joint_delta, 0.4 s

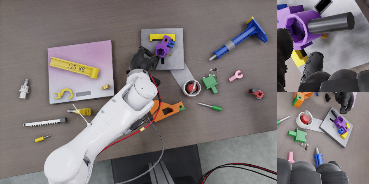R joints -56 -5 65 -69 30 50 85, 388 -448 379, 38 92 -6, -3 7 100, 80, tips -23 -95 202, -13 -197 200, -3 -123 118, 10 -123 107, 24 -120 99. L joints 39 -76 -6 -66 -63 35 37, 560 -42 72, 36 -83 -43, 46 56 -69, 29, tips -24 122 196, -22 160 196, -27 122 116, -12 121 111, 6 120 104. Camera 347 50 1167, 8 -1 -100, -16 -99 0

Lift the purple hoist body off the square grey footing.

R500500500500500500500499t500500500i500500500 L523460515554513470499499
